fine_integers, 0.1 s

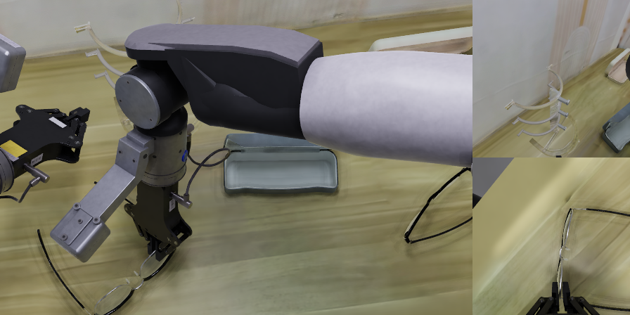R 329 108 66, -39 14 -91, 72 66 -20, 5. L 476 173 179, 61 -54 -58, -66 -75 -1, 0. Camera 110 41 850, 39 -6 -92, -16 -99 0
32925,10806,6594,-11372,-24678,457,474,47611,17288,17904,23713,-9017,12293,0

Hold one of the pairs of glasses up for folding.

32130,8959,9273,-13160,-23511,431,0,44982,17711,19546,23395,-10870,13236,4100
